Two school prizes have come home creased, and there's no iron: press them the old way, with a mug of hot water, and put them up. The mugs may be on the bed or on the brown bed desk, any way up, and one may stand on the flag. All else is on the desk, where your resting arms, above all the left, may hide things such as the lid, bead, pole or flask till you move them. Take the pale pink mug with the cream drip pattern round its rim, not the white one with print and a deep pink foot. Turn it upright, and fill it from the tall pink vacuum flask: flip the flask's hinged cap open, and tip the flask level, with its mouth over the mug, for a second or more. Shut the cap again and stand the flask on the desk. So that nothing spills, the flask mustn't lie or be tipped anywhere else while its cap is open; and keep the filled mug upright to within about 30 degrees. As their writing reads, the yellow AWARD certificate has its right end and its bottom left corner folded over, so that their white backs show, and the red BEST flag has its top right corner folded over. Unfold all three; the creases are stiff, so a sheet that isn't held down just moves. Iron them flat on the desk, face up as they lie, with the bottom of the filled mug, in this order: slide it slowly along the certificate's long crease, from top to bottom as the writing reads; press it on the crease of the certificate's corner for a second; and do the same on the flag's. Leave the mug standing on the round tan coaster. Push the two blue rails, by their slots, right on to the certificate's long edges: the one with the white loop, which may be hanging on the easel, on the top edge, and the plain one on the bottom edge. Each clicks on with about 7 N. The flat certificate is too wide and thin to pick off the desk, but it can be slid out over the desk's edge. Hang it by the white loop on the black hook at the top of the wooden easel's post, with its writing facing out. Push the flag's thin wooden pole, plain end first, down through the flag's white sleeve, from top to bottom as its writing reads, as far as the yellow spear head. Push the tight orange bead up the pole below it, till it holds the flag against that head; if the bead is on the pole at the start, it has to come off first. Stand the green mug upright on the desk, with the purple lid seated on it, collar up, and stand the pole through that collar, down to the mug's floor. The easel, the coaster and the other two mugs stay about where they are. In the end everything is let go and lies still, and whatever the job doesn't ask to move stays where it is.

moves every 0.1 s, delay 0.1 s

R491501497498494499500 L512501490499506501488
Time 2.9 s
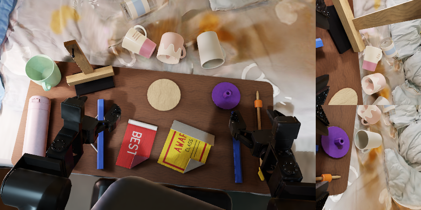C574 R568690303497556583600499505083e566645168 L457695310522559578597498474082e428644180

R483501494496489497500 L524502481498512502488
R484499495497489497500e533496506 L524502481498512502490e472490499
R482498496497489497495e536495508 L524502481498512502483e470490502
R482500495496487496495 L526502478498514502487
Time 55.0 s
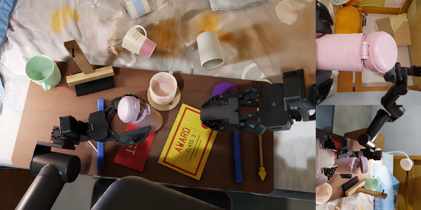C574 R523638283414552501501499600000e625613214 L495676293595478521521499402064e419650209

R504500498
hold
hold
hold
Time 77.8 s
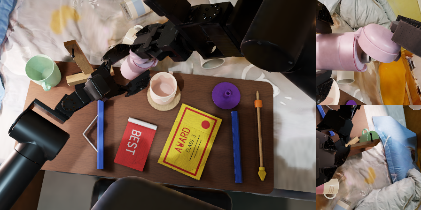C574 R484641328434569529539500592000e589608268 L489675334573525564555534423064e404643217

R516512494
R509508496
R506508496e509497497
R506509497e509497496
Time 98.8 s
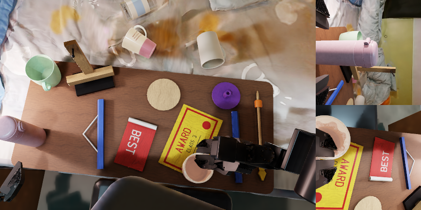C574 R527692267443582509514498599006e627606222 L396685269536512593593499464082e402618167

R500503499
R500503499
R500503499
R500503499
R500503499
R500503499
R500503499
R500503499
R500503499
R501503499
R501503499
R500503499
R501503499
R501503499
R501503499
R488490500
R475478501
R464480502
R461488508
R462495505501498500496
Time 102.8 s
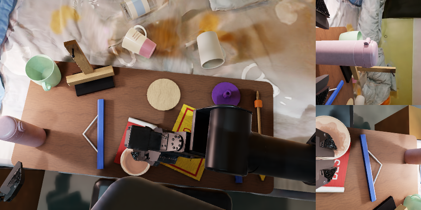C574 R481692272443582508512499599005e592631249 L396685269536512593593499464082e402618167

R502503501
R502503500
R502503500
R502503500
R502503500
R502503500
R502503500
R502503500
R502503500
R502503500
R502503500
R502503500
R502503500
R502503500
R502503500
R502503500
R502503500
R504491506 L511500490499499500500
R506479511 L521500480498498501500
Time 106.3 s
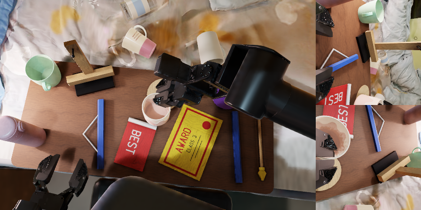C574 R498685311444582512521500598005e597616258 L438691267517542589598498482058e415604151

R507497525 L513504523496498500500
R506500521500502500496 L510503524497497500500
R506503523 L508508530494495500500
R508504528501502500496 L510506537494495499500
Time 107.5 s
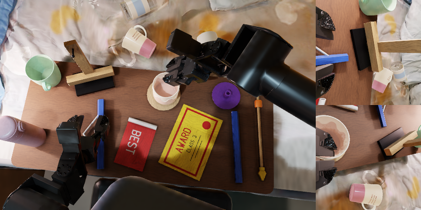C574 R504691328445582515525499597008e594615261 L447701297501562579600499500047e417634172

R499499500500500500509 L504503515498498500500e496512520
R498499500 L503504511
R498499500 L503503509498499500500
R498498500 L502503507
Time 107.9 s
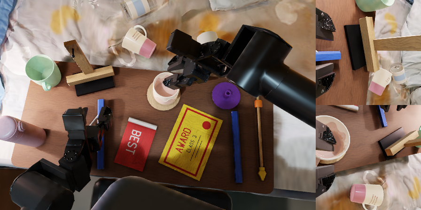C574 R505692328445582515525499597028e594615261 L449702304498564577600499503045e418640180

L502501508499499500500
L502503507e495505512
L503503507498499500500e494504513
L501502504
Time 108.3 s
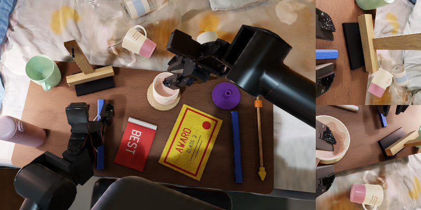C574 R505692328445582515526499597028e594615261 L450703307497566575600499505045e419643184

L501499502
hold
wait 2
R501485500500502500500 L501508500
R503470499500504500500 L503515501500502500500
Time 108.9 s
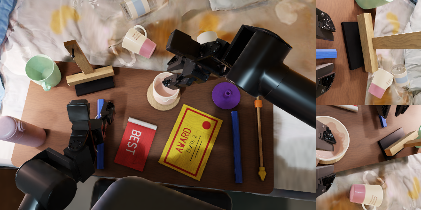C574 R504691327445582515526500597028e594615261 L451704308497566575600499505045e419644186

R503465502500504500500 L503516501
R508481500499510500500 L501516500
R512494496498517499500 L501517500
R515502491496519498505 L501512499500501500460e495500504
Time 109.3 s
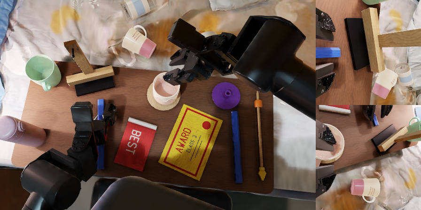C574 R506681327448583521538500593028e596614261 L451710308498566575600499504045e418644187

R513501491497518499500 L501503500500500500460e493499504
R511500492497518500505 L500500501500500500465
R512501492496519500500 L502501500500501500481
R512501492496519500500 L500501499500500500481
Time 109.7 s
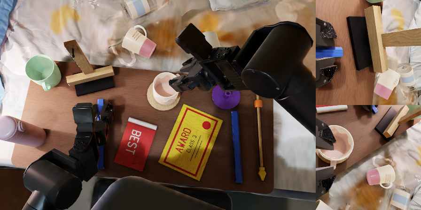C574 R512682324457585529559503581033e594622256 L452712308498566575600499504020e417644188

R513502492496519500500 L500501499500500500481
R513503492496519500505e485523483
R515506493496520499500e489518484
R517509494496520498505
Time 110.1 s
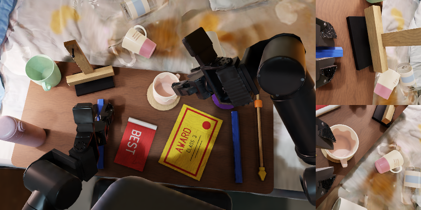C574 R517682321468587536581505559036e586635248 L452712308498566575600499503020e417644188

R514510492496520499500
R515510491496520499500
R514511490496519499500e515503486
R513511491496519499500e518500488
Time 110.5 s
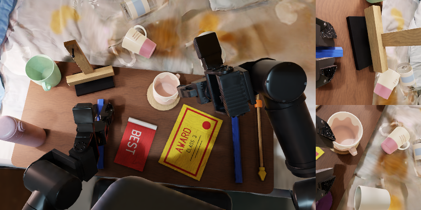C574 R524685318481590539594506533039e583641241 L452712308498566575600499503020e417644188

R516512491496519498500
R512512489496518499506
R513513489496519499506
R512512490496519499507e509501489 Le495499503
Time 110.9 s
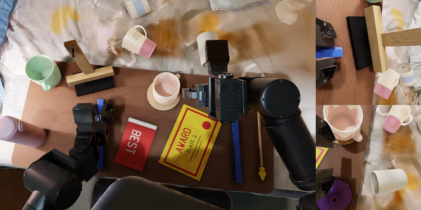C574 R529689315492592539600505509040e586642236 L452712308498566575600499503020e417644188

R513513489496519499500e525489499 Le495499503
R515513490497518497500
R513512490497518497500
R512520491497516498500
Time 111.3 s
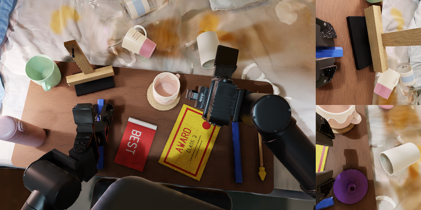C574 R535693311504594534598503480047e593640234 L452712308498566575600499503020e416644188

R512526493498514497500
R507521493498509499500
R502519495498503500500
R502519499
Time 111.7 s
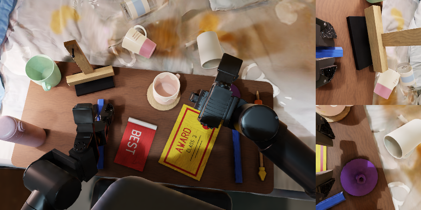C574 R539701308512595530592500461047e595638234 L452712308498566575600499503020e416644188

R502520498
R501516498e503496504
R501512498e504495505
R504509500
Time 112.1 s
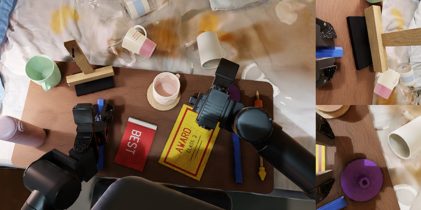C574 R538708308512595529592501460047e595639234 L452712308498566575600499503020e416644188

R503509501
R503509501
R502509500
R501509499
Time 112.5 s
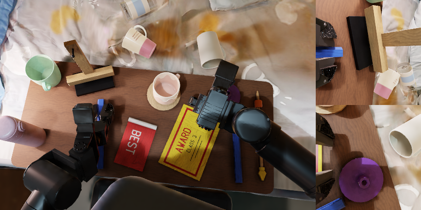C574 R539711308513595529592500460047e595638235 L452712308498566575600499503020e416644188

R501507499e503496505
R501504499e503495505
R503501501
R502501500
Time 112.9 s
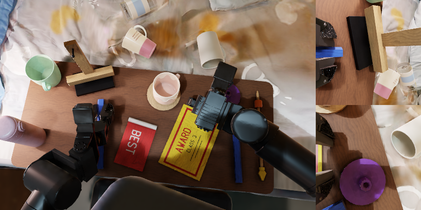C574 R538713308512595529592500461047e596638236 L452712308498566575600499503020e415643188

R503501500
R502501500
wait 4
R499502493 L502498487500502500490
R496503485 L503495473500504500490
R493502477 L504496465499505500490
R492502473499498500500 L504497465500505500490
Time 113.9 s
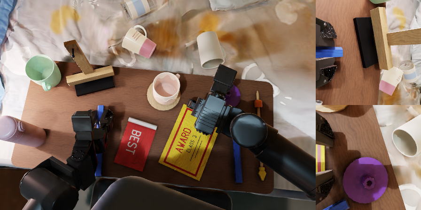C574 R538713307513595530591500460047e596638235 L452711303500566575600499501020e413641185

R491502472 L504498465501505500490
R492502472499498500500 L505498463500505500490
R491502472e505500492 L505501468500505500490
R492502472499498500500e505500493 L504503473500504499490
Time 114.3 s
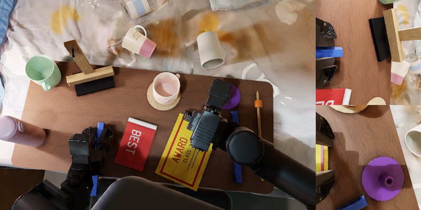C574 R535713297512595530592500461047e597639230 L453711288505567575600499494020e408631176

R492502472499497500500 L502502485500502500519
R492502473 L500500495500501500519
R493502476 L499486492500500498516
R494502480 L497472487500500497507e493477484
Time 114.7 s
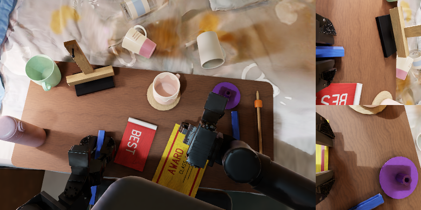C574 R532713288512594531593500463048e598640227 L454712281508567574600499490031e406627172

R495502482 L496465485500500497500
R497502487 L496478491
R496502483 L496487488499501492500
R495502479e502501495 L494489481499501484500
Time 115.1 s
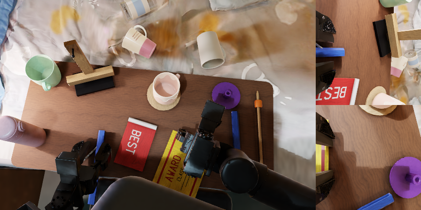C574 R530713283512595530593500463048e598641224 L452702276511567574599495490037e402618167

R497487482501499507500e519490490 L490492479498501483500
R500472490504498515500 L489497479497501483500
R502477498504499511500 L492498489499500490500
R502486492503499511500 L491499488499500490500
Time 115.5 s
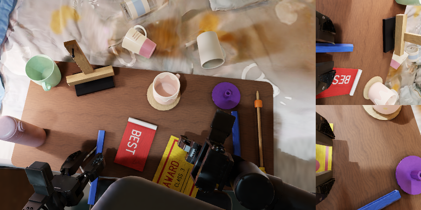C574 R530707277501594534593512465048e607636218 L450700267530565570594468489037e398605163

R501491483504499516500 L495496484499501484500
R506493477505500517500 L490499480498501483500
R504494475505500518500 L491499481498501482500
R505495474505499518500 L490498482498501483500
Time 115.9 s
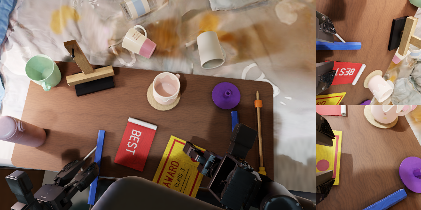C574 R530703272479588542587536468048e618625209 L449699260546558567583446489037e396600162

R506495474505499517500 L490498482498501483500
R506496473504500517500 L491498481498501482500
R505497473504500517500 L491499481497501482500
R506498473504499517500 L492499481497502483500
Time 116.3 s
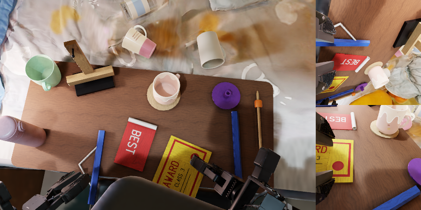C574 R531700263456574550574562474048e627611200 L446698252562546564565425491037e394598164

R507499473504499516500 L492499482498502483500e498508505
R508499474504500516500 L493499483498501482500e499512506
R507499474504499517500 L492499484498500482500
R509500474504499516500 L495502485498501481500
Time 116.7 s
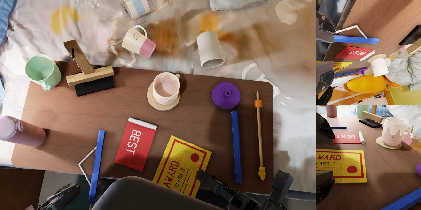C574 R532697253437555555555581481048e629604196 L442697244573530561542410494037e392601167

R509500476504500516500 L496506486498502481500
R508500475504500517500 L498516492498502482500
R506500476505499517500 L500524497498501482500
R505506476504499516500 L504530503499501483500
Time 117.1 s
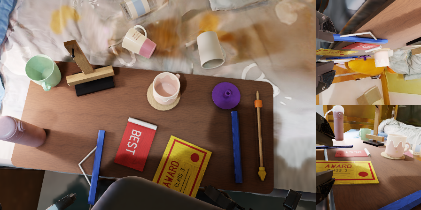C574 R535695244425531558532594490048e628605194 L440701237580512558516401498037e392612174

R505511479504499516500 L506534507499501485500
R503509487502499509500 L505521508499501491500
R502518495501500505489e488520490 L503506507
R499521498502500507489e482528490 L501499503
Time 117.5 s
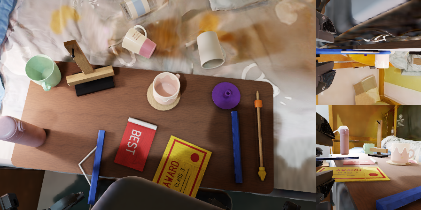C574 R536698237420513559514599496047e624614191 L442711238582500558499400501037e397629184

R500524498502500506491
R502515499
R501512502501500502489
R499511502501500503490
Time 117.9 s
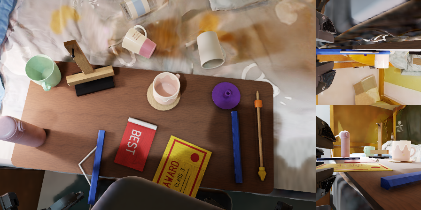C574 R535705236419506559506600498036e618622189 L442712238582500557499400501037e398629184

R498512502501500502492
R500510501500500502500
R500508501
R499508501501500502500
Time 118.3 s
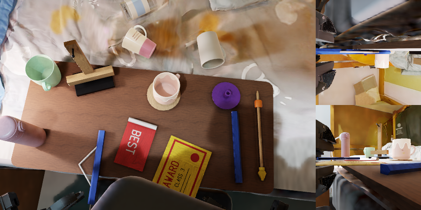C574 R535709236419503559503600499028e615627189 L442711239582499557499400501037e398629184

R499508501
R499509500
R499505500500500501500
hold
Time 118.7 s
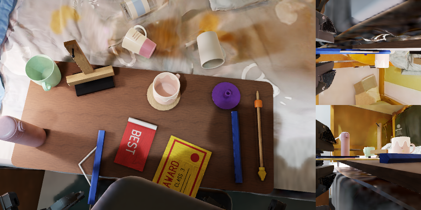C574 R535712236419501559501600500028e612630189 L442711239582499557499400501037e398629184

hold
hold
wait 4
R493500503 L507500506
R485500506 L513500513
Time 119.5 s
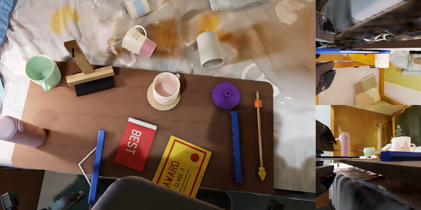C574 R535712236419500559500600501028e611631189 L442711239582499557499400501037e398629184

R481499508 L516500517
R481499508 L516500517
R482500508 L516500516501499500500
R481500508 L517500516
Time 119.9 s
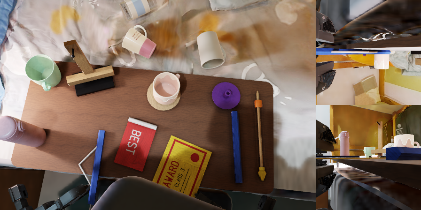C574 R528713239419500559501600500028e609633190 L449711245582499557499400500037e399630184

R489499505500500500473 L510501510500499500463
R496498503500500500473 L503500503500500500463
R500499503501500500482 L500501499499500500473
R500499503 L500501499499500500489
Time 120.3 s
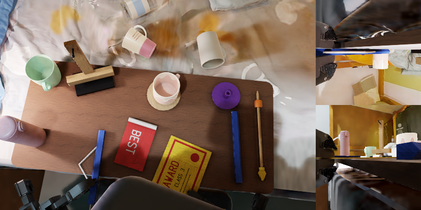C574 R524713240419500559500600500003e608634190 L452711248582498558499400499012e400631185

R501500503 L500501499500500500489
R501500503 L500501499500500501489
R501500503
R501477503 L501479499
R501455503 L502457500
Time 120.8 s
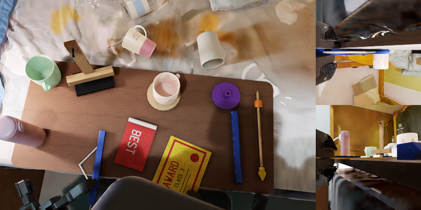C574 R524712240419501558500600499003e609633190 L453710248582499558499400500012e399630184

R501444507 L510450501500502500490
R499445508500499501499 L518454502499504500490
R502461515500497501499e518474503 L526470507500505499490
R504476522501496501499e511485506 L530486511500507500490e501504502
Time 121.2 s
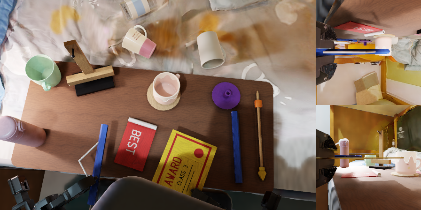C574 R524693243418501557501600500003e620621191 L458692250584499555499400500012e393618178

R506484525501496500499 L532493513500507500490
R504491515 L532493516501506500490
R501496506 L533496515500507500490
L534496515500507499490
